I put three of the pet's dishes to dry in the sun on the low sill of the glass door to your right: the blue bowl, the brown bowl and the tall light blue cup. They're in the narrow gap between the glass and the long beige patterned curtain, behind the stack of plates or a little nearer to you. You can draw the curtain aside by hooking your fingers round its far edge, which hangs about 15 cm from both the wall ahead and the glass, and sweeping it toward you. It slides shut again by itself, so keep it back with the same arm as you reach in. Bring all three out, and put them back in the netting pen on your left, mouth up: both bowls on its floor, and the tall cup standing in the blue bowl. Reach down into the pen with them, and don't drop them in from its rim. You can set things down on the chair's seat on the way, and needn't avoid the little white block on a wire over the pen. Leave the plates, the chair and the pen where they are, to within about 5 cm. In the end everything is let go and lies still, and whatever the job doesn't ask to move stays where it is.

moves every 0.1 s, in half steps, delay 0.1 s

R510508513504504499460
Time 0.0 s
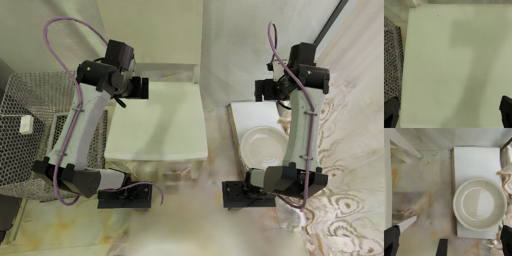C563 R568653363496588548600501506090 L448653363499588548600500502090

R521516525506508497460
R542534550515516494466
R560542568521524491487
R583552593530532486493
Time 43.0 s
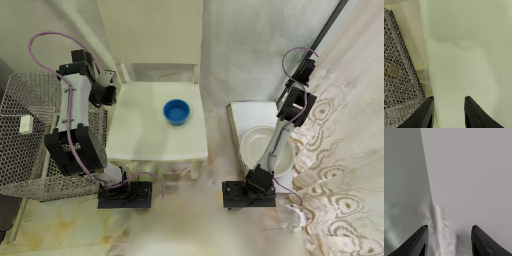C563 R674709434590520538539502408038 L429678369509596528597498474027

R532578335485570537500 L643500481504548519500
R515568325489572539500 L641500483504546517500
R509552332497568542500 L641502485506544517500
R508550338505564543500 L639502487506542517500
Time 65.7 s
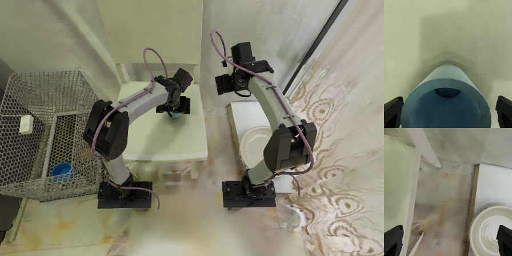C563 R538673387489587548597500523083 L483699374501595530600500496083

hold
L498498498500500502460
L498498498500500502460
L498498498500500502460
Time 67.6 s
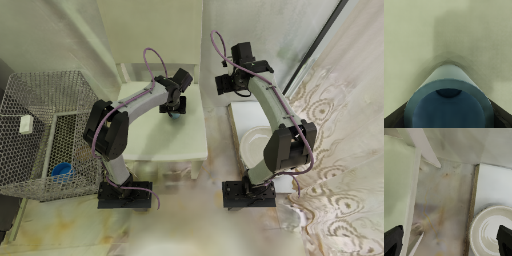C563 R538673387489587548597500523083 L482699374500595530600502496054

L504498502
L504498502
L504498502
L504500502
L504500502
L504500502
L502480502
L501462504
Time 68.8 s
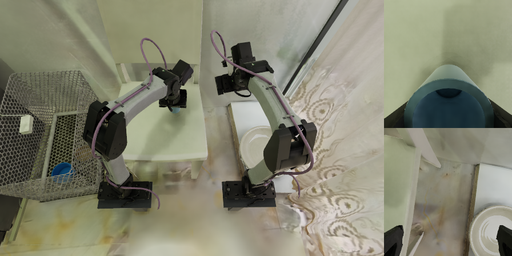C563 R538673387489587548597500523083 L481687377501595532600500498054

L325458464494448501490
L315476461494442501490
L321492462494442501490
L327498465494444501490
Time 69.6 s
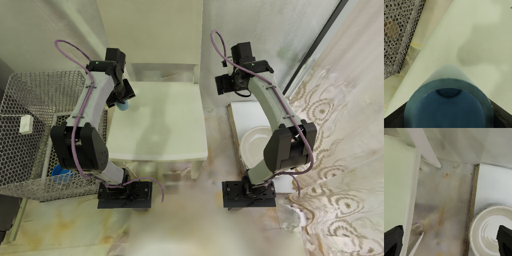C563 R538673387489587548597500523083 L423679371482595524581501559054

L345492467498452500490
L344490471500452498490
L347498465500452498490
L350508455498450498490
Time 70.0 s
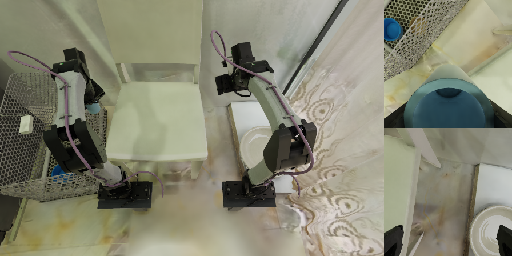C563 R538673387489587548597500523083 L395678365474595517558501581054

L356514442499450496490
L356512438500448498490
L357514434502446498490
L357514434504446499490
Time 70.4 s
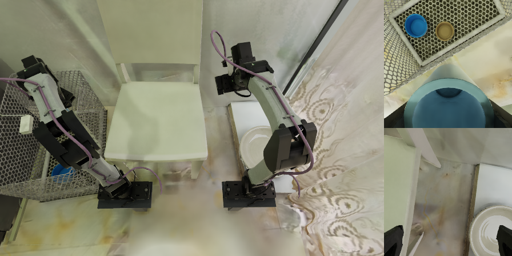C563 R538673387489587548597500523083 L370680354472596507531503595054

L355514434504444500490
L351514433504442500490
L351514433504440500490
L354516428502438500490
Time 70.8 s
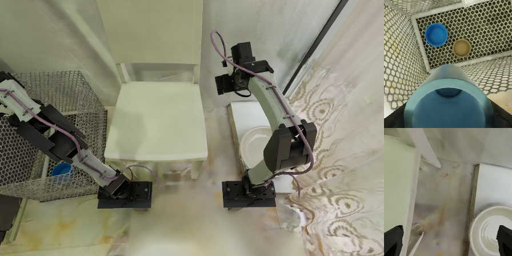C563 R538673387489587548597500523083 L345682344470595499500501600054

L366538425498440498490
L378560427499442496490
L420608444497456496490
L456644462497470494490
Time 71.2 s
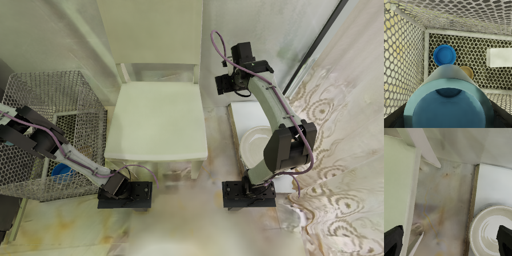C563 R538673387489587548597500523083 L322689333470595491471500596054

L486666480499482496490
L489674495502490502490
L481676504503494508490
L479674507505496511490
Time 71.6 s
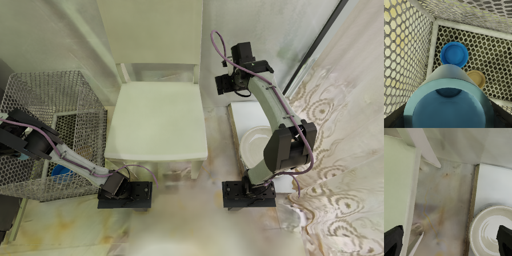C563 R538673387489587548597500523083 L324717329478597487466505594054

L474660511504496513490
L477650509504496513490
L479624507505498511490
L483606504503498510490
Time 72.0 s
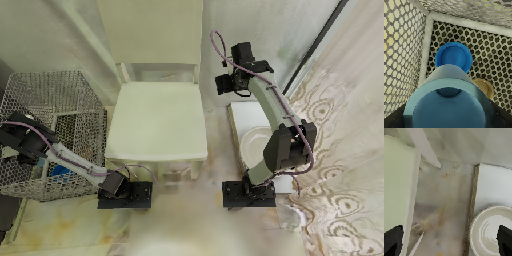C563 R538673387489587548597500523083 L323741330476596487465504594054

L488578503503498508490
L494562501501498506490
L498540498
L504526497
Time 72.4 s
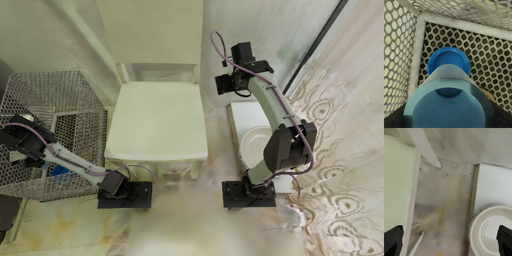C563 R538673387489587548597500523083 L320751331473596489465501594054

L509518493
L511516491
L513518492
L515518492
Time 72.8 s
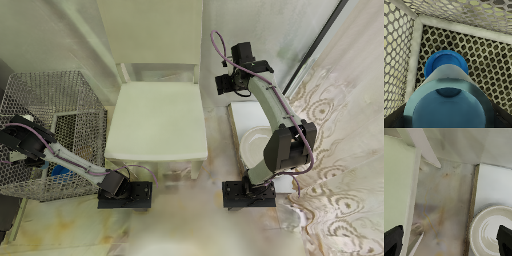C563 R538673387489587548597500523083 L320751331472595489465500594054

L513516492
L509512493
L504508497
hold
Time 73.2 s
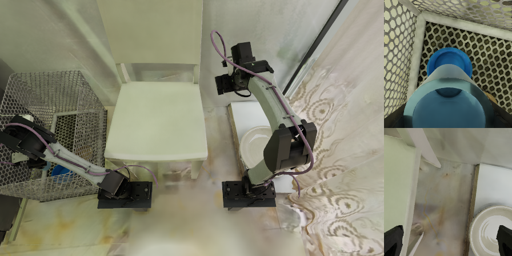C563 R538673387489587548597500523083 L321753330473596488464502593054

hold
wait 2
L502516500
L504530502
L506562503
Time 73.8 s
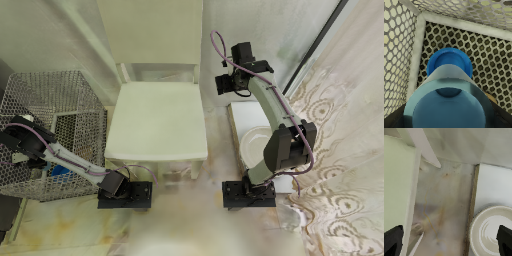C563 R538673387489587548597500523083 L321754330473595488464502593054

L508582503
L505602505502502500490
L503610508
L494600513503504504490
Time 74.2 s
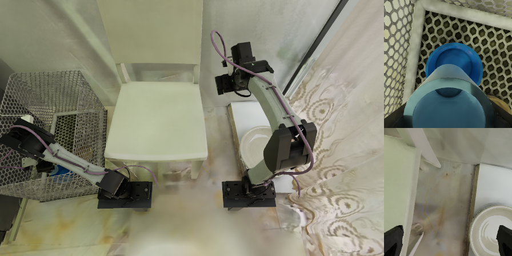C563 R538673387489587548597500523083 L325771328476596486464504593054

L484584518505504509490
L473562521507502511490
L467548522507502511490
L470544518505502511490
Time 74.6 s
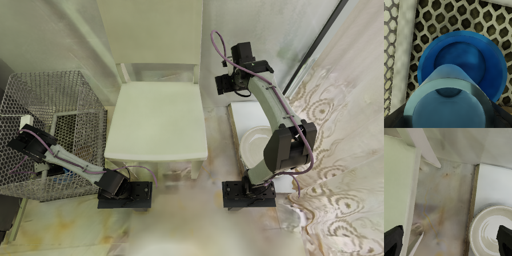C563 R538673387489587548597500523083 L326786328476596486464504593054

L476546515505502507490
L484540512503502504490
L487534510
L486514512
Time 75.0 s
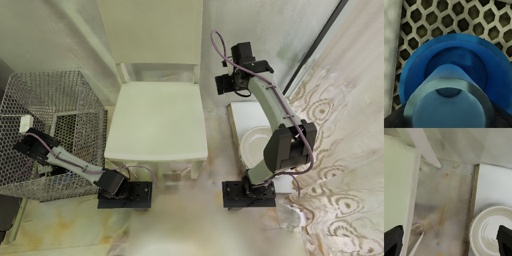C563 R538673387489587548597500523083 L325795329475596487464503593054

L484500512503502504490
L482492512503502504490
L482492512503502504490
L484492512
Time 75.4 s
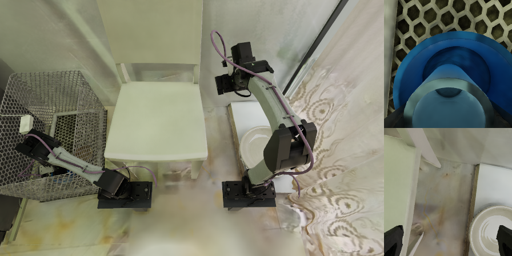C563 R538673387489587548597500523083 L325796329474596487464503593054

L486492512
L489494511
L495496507
L500498504
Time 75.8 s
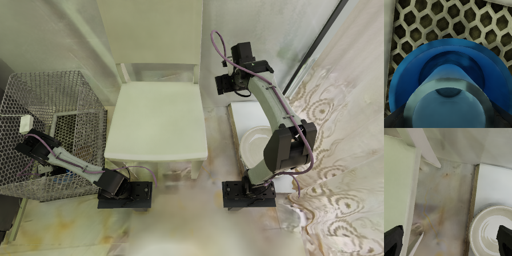C563 R538673387489587548597500523083 L323795330473595488464502593054

hold
hold
L502500502500502500514
L502500502500502500514
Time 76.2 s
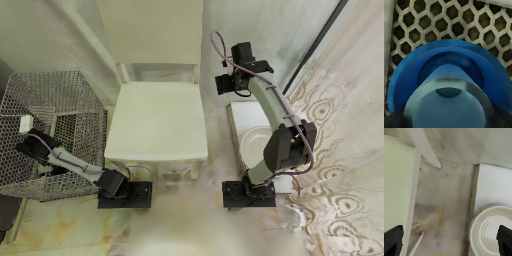C563 R538673387489587548597500523083 L323795330473595488465502593054

L502500502500500500513
hold
hold
hold
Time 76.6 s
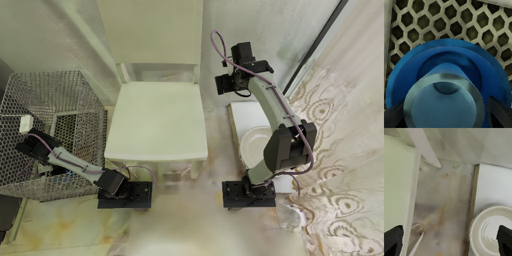C563 R538673387489587548597500523083 L323795330473595488465502594066

L500480498
L500462498
L500420500
L485374506
L468324512503500506500
L464302516505500509500
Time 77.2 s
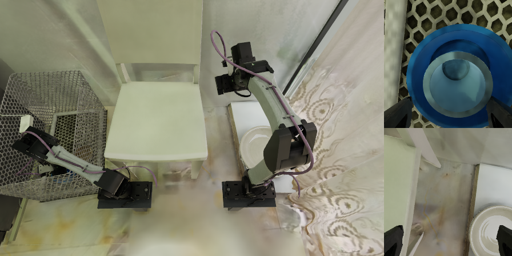C563 R538673387489587548597500523083 L326784329475596487465503594066

L477300509503500504500
L496308500
L509318493
L517322490497500494500
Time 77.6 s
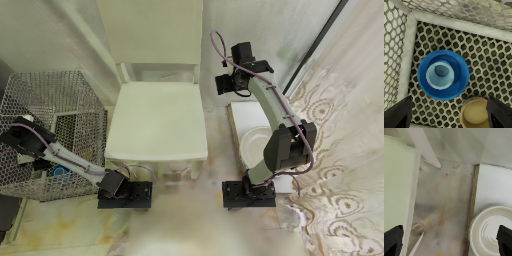C563 R538673387489587548597500523083 L320754332469595490465498594066

L520322488497500492500
L517316490497500494500
L511308491
L511304491
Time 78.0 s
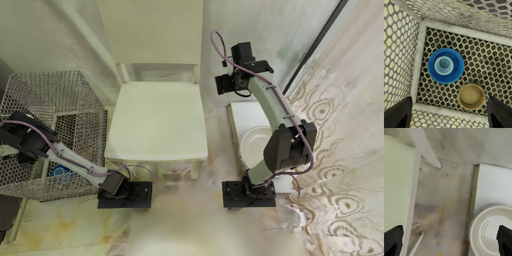C563 R538673387489587548597500523083 L320728332470595490465499594066

L515316490497500494500
L520330486497500494500
L528358483495500491500
L532378482495500489500
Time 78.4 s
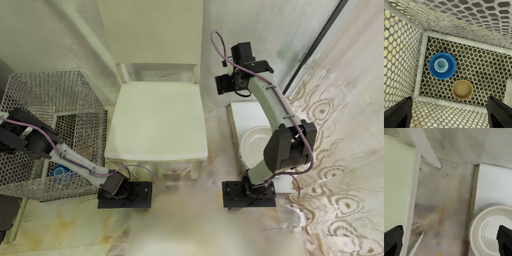C563 R538673387489587548597500523083 L318703333469595490465498594066

L530402484495500491500
L526420485497500494500
L526454485497500494500
L522476487497500494500
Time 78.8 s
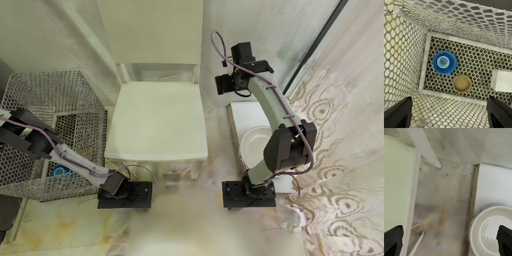C563 R538673387489587548597500523083 L319691332470595490465499594066

L516484488
L509482491
L507480495
L507480495
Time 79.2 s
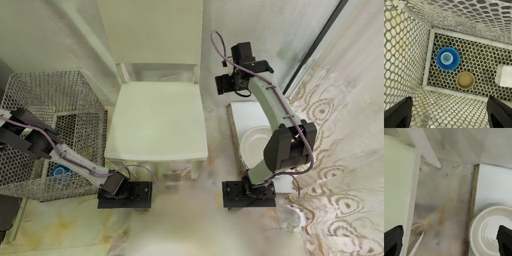C563 R538673387489587548597500523083 L321691332473596489465501594066

L504480497
L500480498
L500480500
L498482500
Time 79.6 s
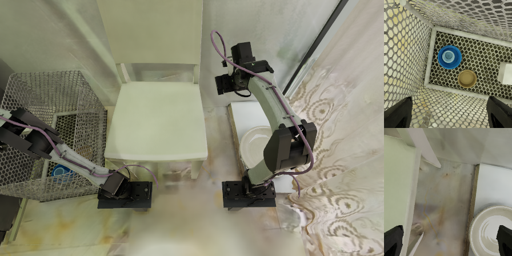C563 R538673387489587548597500523083 L322690331473596488465502594066

L500488500
L500494500
hold
hold
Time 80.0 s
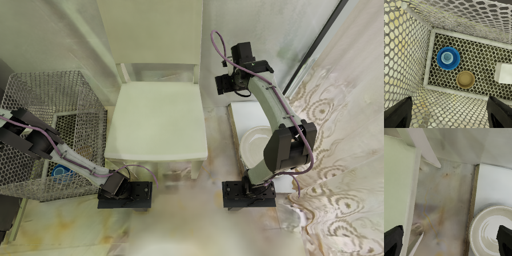C563 R538673387489587548597500523083 L322689331472595489465501594066

hold
hold
hold
hold
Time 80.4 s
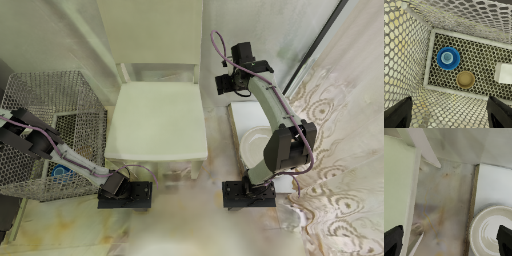C563 R538673387489587548597500523083 L322689331472595489465501594066

hold
hold
hold
hold
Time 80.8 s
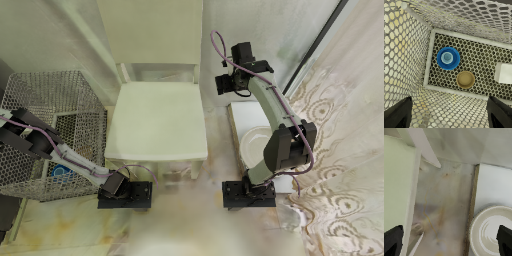C563 R538673387489587548597500523083 L322689331472595489465501594066

hold
hold
hold
hold
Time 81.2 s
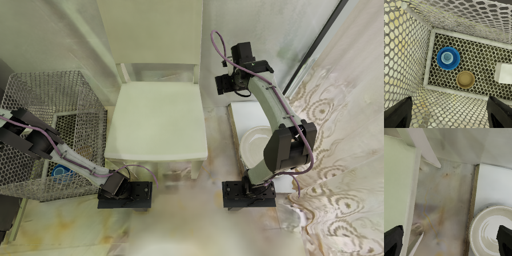C563 R538673387489587548597500523083 L322689331472595489465501594066

done
